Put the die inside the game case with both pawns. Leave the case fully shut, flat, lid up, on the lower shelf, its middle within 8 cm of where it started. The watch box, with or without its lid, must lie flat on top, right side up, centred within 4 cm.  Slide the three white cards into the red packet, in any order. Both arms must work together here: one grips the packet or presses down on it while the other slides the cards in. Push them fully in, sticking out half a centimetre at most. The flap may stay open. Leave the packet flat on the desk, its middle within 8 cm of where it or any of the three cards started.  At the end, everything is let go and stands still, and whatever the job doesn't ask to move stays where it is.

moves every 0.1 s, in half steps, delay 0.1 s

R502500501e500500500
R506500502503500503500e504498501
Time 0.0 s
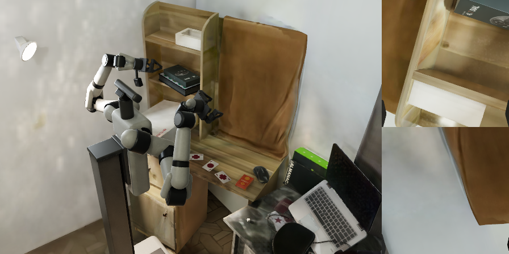C534 R524690582575538554454471584089e482737500 L452690681576538552436530571089e367739673

R512502508506498508500e508496503
R519504511508496513500e510494501
R523500514509496516500e514492503
R530500517512496521500e520488505
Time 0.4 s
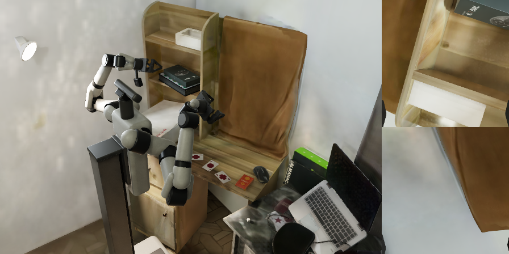C534 R527692584570542557455464582089e483737501 L452690681576538552436530571089e367739673

R534502523513496524500e521488505
R538504524514498526500e523486506
R543506528515498531500e525486509
R549510530516498533500e525484509
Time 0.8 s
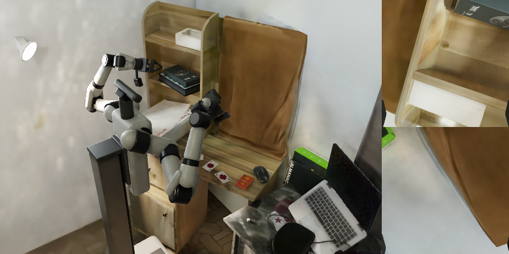C534 R534695588560550563462449577089e487735502 L452690681576538552436530571089e367739673

R553514529517500536500e525484509
R557522531516502538500e525486509
R561528532516506539500e526484509
R561534532516508539500e524482510
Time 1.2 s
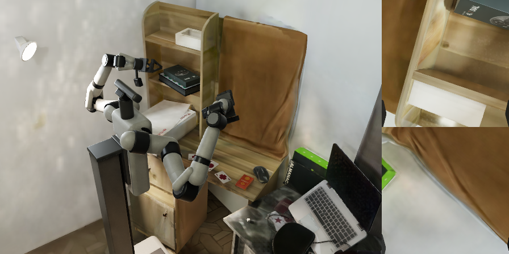C534 R545701595545557569480431570089e492732503 L452690681576538552436530571089e367739673

R566542530513510541500e524482510
R569554526511514542500e526482511
R568560524509516541500e524480510
R567568519507520541500e522478510
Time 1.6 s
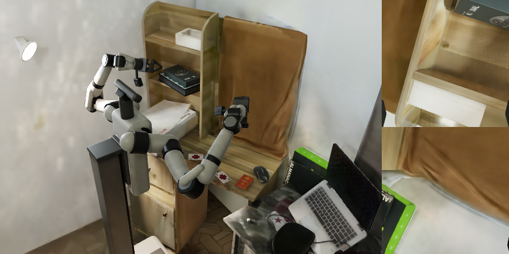C534 R558713601531563571509423563089e496730506 L452690681576538552436530571089e367739673

R567582515504522542500e521478512
R561592509503524541500e519480511
R558598499499526540500e518480510
R553602489496528537500e516478510
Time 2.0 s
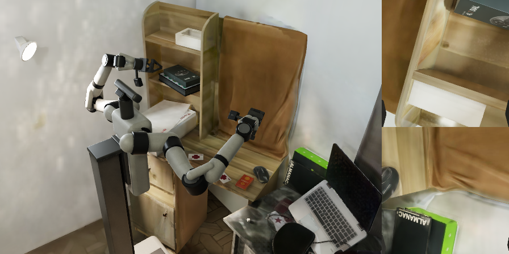C534 R570733604520569569543430557089e500727507 L452690681576538552436530571089e367739673

R545608480492530535500e512478508
R538612471489532532500e510478508
R528616461485532531500e508480507
R522612450484532528500e507480505
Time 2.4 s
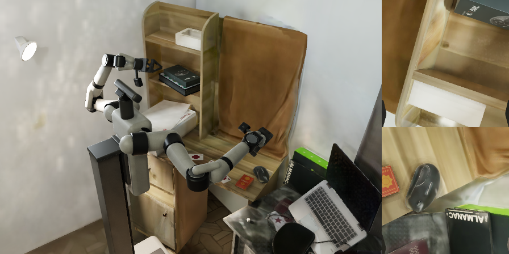C534 R577759600513578561572450548089e503724509 L452690681576538552436530571089e367739673

R514608441481532525500e505478504
R506604434479530522500e503478503
R498600427478528520500e501480503
R494592421477528517500e499480502
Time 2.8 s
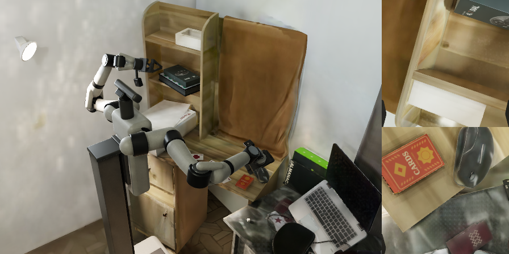C534 R577784589507588548589473536089e504721510 L452690681576538552436530571089e367739673

R489584418478526515500e499480502
R484572418478524514500e498482499
R484562420477522511500e498484499
R477556426480518510500e497486501
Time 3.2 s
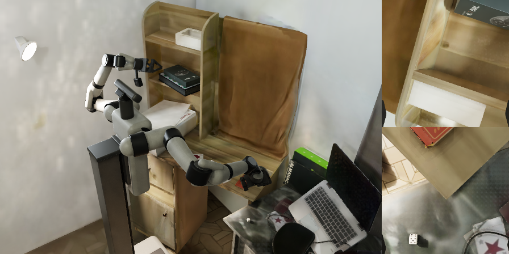C534 R572802573502594533597490523089e504718510 L452690681576538552436530571089e367739673

R479546433482516509500e497486501
R486534438483514507500e497488501
R490524450488510504500e498490499
R497512465491506501500e498492499
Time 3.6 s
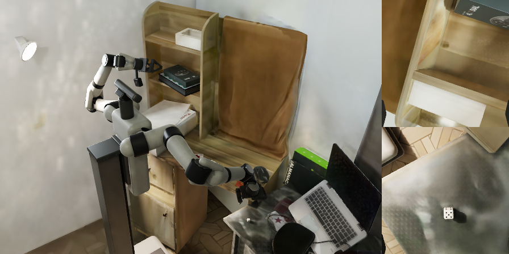C534 R566813562497597522599500513089e503716510 L452690681576538552436530571089e367739673

R499506472492506499500e498492499
R502504482496504501500e500496500
R506498489
R505498493
